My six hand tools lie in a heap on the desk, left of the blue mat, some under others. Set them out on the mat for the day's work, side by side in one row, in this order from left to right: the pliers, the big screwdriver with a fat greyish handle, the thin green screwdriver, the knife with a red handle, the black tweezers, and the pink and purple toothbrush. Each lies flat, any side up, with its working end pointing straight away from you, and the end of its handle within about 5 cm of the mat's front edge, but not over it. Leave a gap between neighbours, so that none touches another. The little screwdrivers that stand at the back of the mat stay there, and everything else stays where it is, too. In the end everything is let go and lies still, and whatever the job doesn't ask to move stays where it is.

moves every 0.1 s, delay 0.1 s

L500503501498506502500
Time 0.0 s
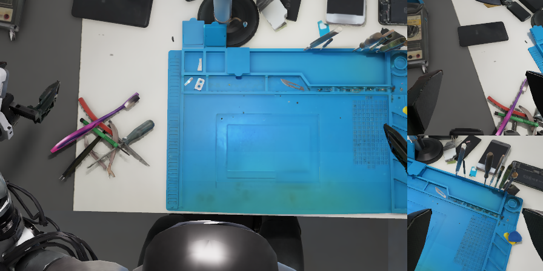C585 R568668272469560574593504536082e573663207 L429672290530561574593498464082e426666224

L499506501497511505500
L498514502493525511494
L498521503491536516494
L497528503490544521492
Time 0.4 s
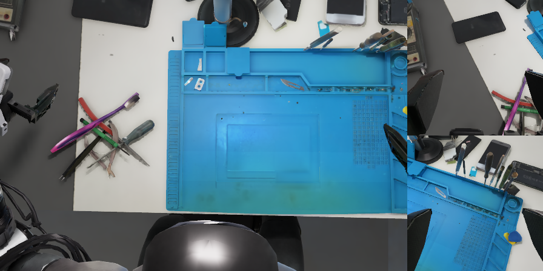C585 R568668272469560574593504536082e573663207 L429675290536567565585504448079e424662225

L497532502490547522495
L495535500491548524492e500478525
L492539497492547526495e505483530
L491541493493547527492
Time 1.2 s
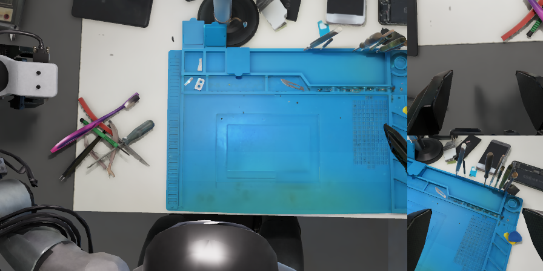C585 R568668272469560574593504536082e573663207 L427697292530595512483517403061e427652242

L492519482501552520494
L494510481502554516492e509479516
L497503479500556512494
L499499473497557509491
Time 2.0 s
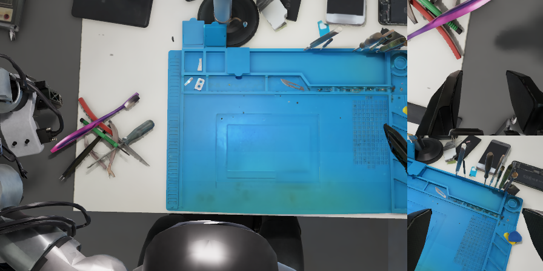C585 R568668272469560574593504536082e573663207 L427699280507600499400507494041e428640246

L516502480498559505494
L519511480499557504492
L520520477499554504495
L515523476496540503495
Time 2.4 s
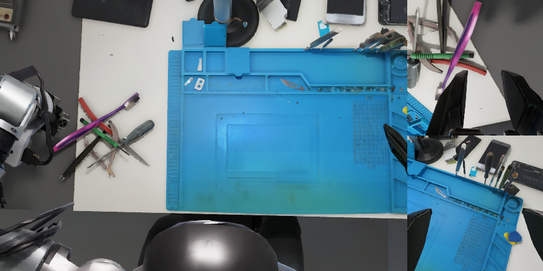C585 R568668272469560574593504536082e573663207 L432699274500600498419501559032e425632241

L508519480497528502500
L501512488497513502500
L499506495499506501500
L498502500
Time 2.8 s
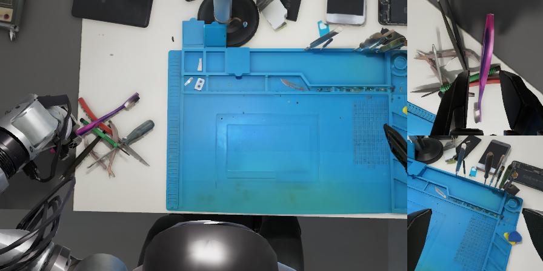C585 R568668272469560574593504536082e573663207 L436704268497600495441502581028e426626242

L499499503
L499498504
L499498505
L499498505
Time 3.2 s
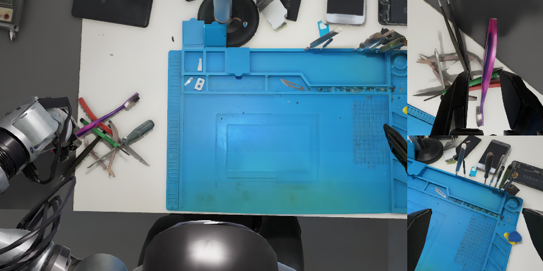C585 R568668272469560574593504536082e573663207 L435705267497600495442503581028e427626242

L499499504
L500499502
hold
hold
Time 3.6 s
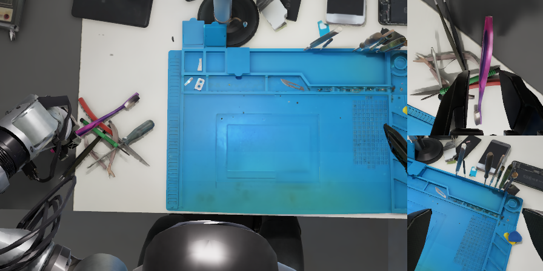C585 R568668272469560574593504536082e573663207 L435704268497600496442502581028e427626242

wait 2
L500505501501502501500
L499510501501503501500
L499517501501503501500
L498521501501502501500
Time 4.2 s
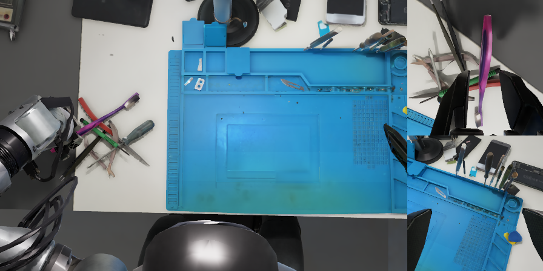C585 R568668272469560574593504536082e573663207 L435706268496600497444501583028e427627243

L499519501
L500514501
L501507502
L501504500
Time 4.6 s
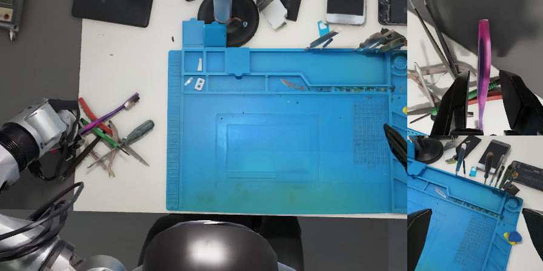C585 R568668272469560574593504536082e573663207 L435712269494600498446499584028e428630245

L501502500500499499472
L500502499500499499472
L500501499499499499484
L500501498499499499489
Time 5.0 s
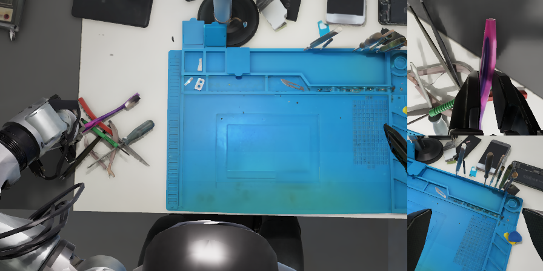C585 R568668272469560574593504536082e573663207 L435712269495600498446499584012e428630245

L500501498499499500489
L500501498500500500489
L500494498
L500487498499500502490
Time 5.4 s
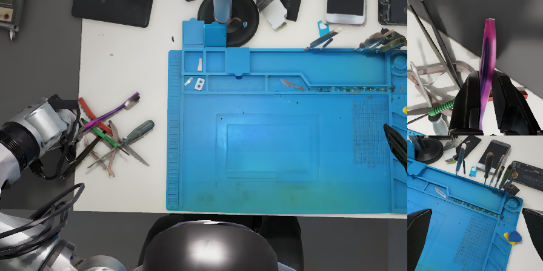C585 R568668272469560574593504536082e573663207 L435712269495600498446499584011e428629245

L500472499499500504490e502482496
L501461499498500506490
L513466493497495504490
L524478487496492503490
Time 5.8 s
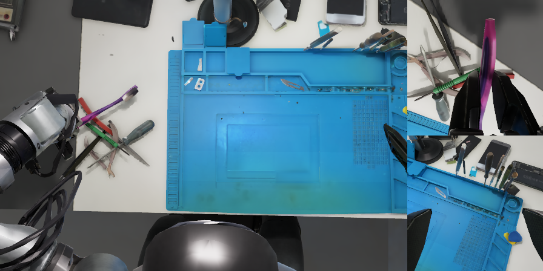C585 R568668272469560574593504536082e573663207 L436702270491600499446496584011e429624244

L548491487498487499490
L566497490500484496490
L578502487500481494490
L580501487501479494490
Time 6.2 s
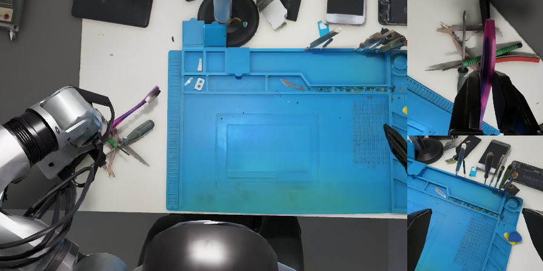C585 R568668272469560574593504536082e573663207 L451700266491599496434497575011e434623249

L580501488502478494490
L579502487502477494490e531512523
L578502488502477494490e534517522
L579501489502477494490
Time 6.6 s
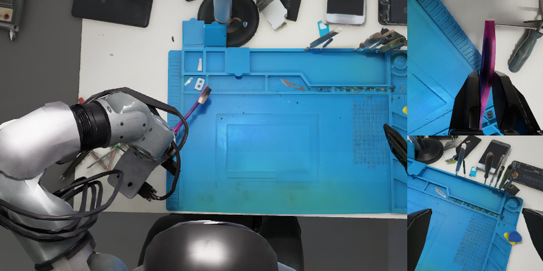C585 R568668272469560574593504536082e573663207 L478702261497600496419500558011e447625258

L579499492504478495490
L577500492504477495490
L577500494505476495490
L577500495504476495490
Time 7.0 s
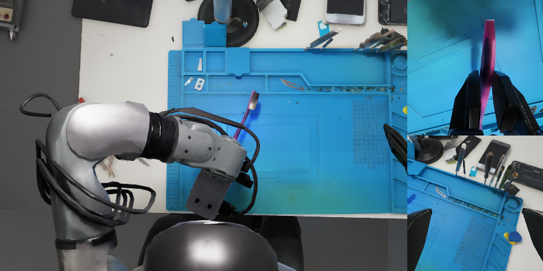C585 R568668272469560574593504536082e573663207 L505703255502600499408502539011e464632263

L576499496505476496490e557526490
L574499497504476496490e556526481
L559497500504480496490
L544497504504484497490
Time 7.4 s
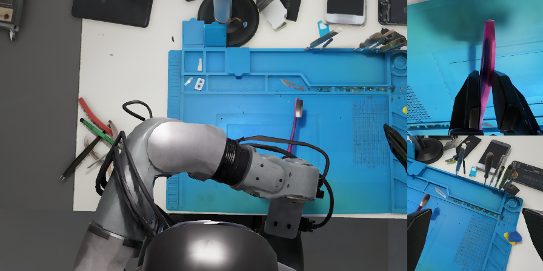C585 R568668272469560574593504536082e573663207 L531705250505600503402504517011e484641259

L523504505502490498490
L511512504501495498490
L502520505
L502525502
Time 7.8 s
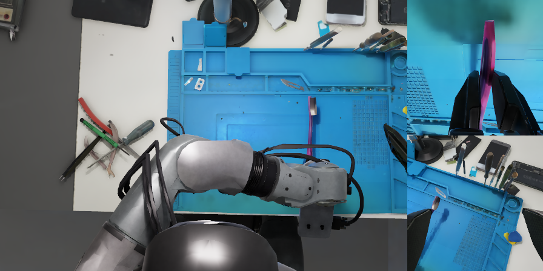C585 R568668272469560574593504536082e573663207 L538708250506600506400506505011e492645254

L502521503
L502515504
L502506504
L503502501
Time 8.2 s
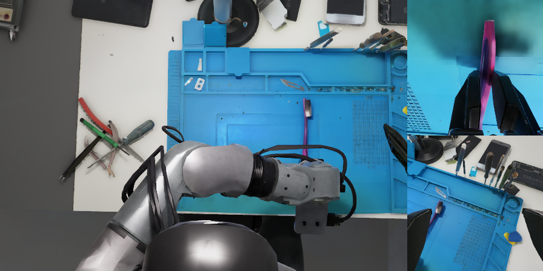C585 R568668272469560574593504536082e573663207 L538715251506600506400506505011e492649252

L502499500
L502499500
L502499500
L502498500
L502499500
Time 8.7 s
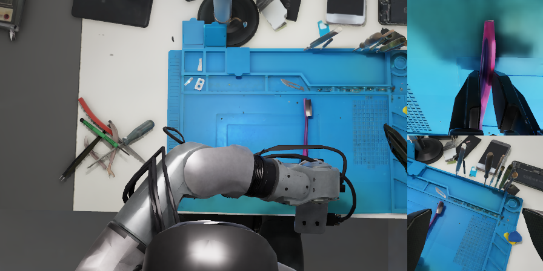C585 R568668272469560574593504536082e573663207 L539716251506600507400506505011e492650252

L502499500
hold
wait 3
L500499500500500500514
L500499500500500500510
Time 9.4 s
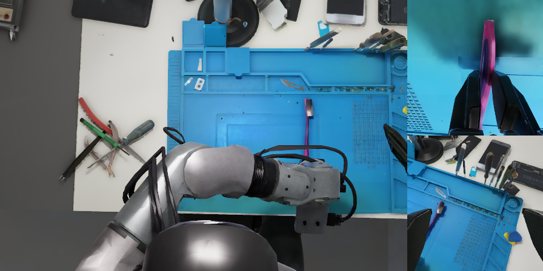C585 R568668272469560574593504536082e573663207 L539716251507600507400506505012e493650252

L500500500500500500508
hold
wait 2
L499493500
L499487499
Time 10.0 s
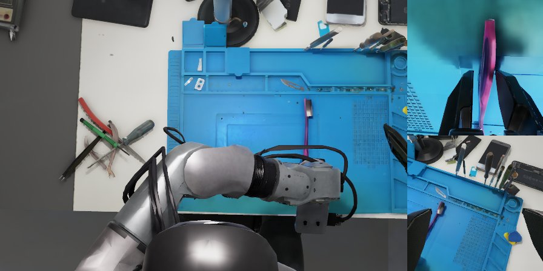C585 R568668272469560574593504536082e573663207 L539715251507600507400507506021e492649252

L497474498498498500500
L495466498497496501500
L485471500488485500500
L477482500480476498500
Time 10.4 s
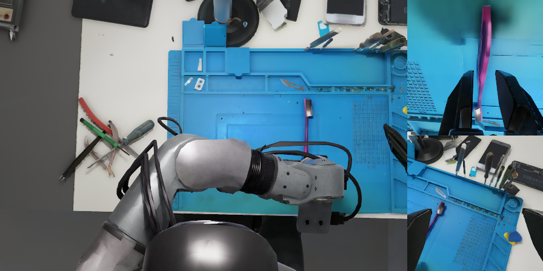C585 R568668272469560574593504536082e573663207 L538707252507600507400506503021e489645255

L466492505473463494500
L463497503469458491500
L461498504470454486500
L463497504473453484500
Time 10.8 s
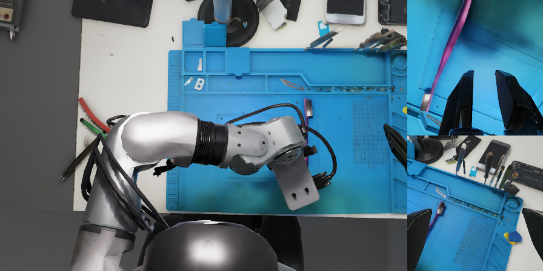C585 R568668272469560574593504536082e573663207 L525705257516597481410506456021e472648261

L464495505478451482500e426529481
L467493506482450480500e430530468
L467491509488448481500
L468489512492446482500
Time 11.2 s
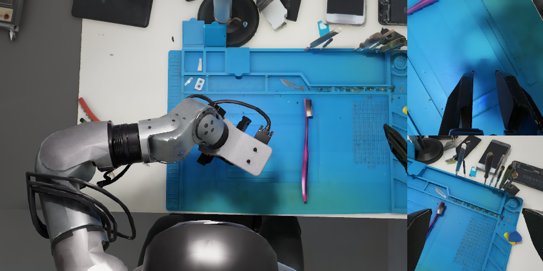C585 R568668272469560574593504536082e573663207 L509707259548584476455500411021e446658254

L467489510494445485500
L466490511495444487500
L465489512497443491500
L464490512497442493500e487515445
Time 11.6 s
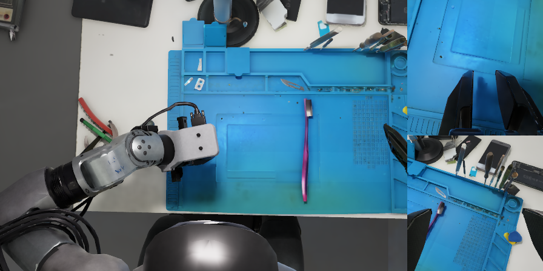C585 R568668272469560574593504536082e573663207 L495707263566575510523493403021e429663236

L462490510496442496500e497518448
L459491510495442497500
L457491508494444498500
L457494504492444498500
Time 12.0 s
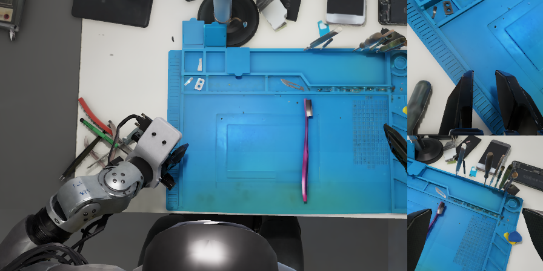C585 R568668272469560574593504536082e573663207 L481705266547574548581486442021e427669218

L458495502490444497500
L458497498488444495500
L458499494487445493500
L458500492487445492500
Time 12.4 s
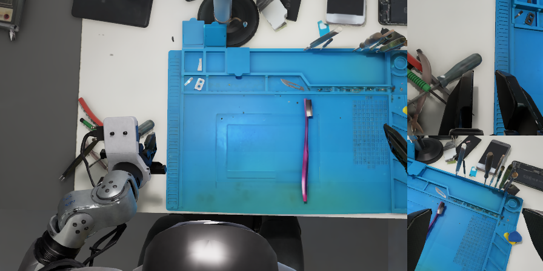C585 R568668272469560574593504536082e573663207 L466704269510579560598481509021e432675209

L459502491488448490500
L460505490488450489500
L469508492490462490500
L480509493493473492500
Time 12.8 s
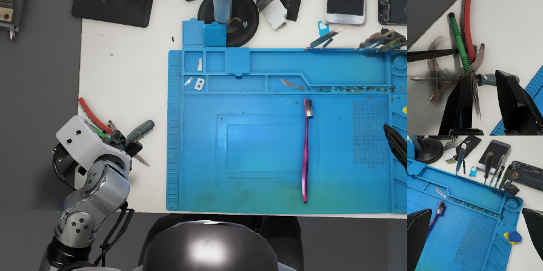C585 R568668272469560574593504536082e573663207 L452704267484587547571477566021e437678208

L493508493495487494500
L499505495497495497500
L502503496
L502502496
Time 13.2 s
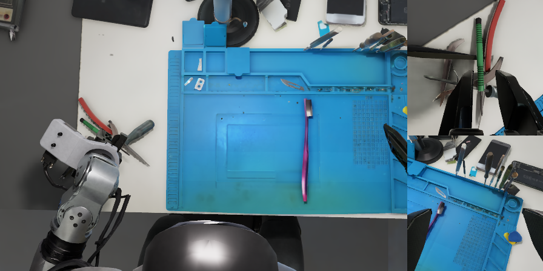C585 R568668272469560574593504536082e573663207 L448706267481590540556476579021e435677209

L502502496
L502502496
L502501496
L501500498
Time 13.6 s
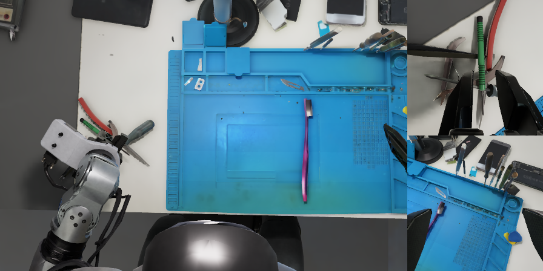C585 R568668272469560574593504536082e573663207 L448706266481590540557477579021e435677209

hold
hold
hold
L500505501497500498500
L499510503495501496500
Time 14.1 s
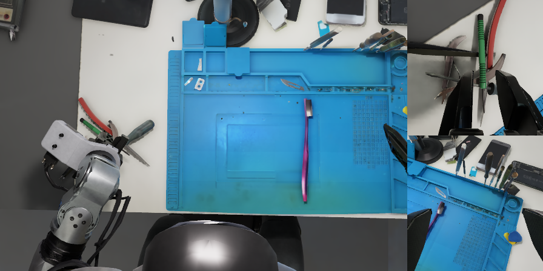C585 R568668272469560574593504536082e573663207 L448706266482590539557477579021e435676209

L497516506494501496500
L496519508496501496500
L497517508498500498500
L498514506
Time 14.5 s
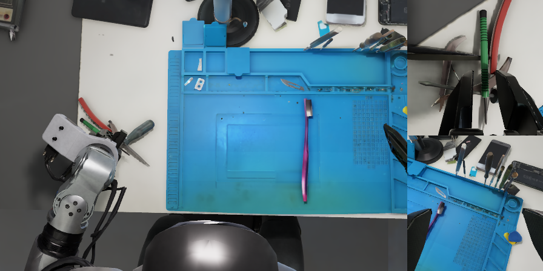C585 R568668272469560574593504536082e573663207 L448711267486593534557479580021e434676210

L499508505
L499504503
L500500503501500500479
L500499503501500500479
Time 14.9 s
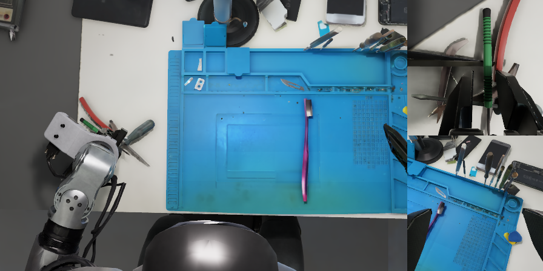C585 R568668272469560574593504536082e573663207 L448714268487594533557480580015e434676211

L500500502500500500490
L500500502500500500493
L499500502500500500493
L500499501500500500493
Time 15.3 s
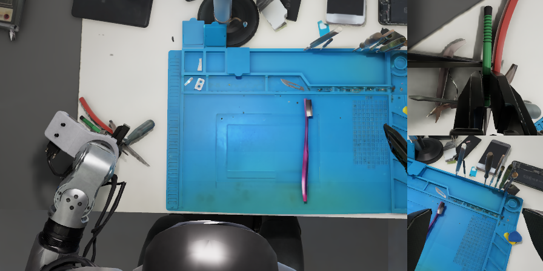C585 R568668272469560574593504536082e573663207 L448714268487594533557480580007e434677211

L500493501502499501493
L500486500504499503493
L499471502509498506493
L498461501512497508493
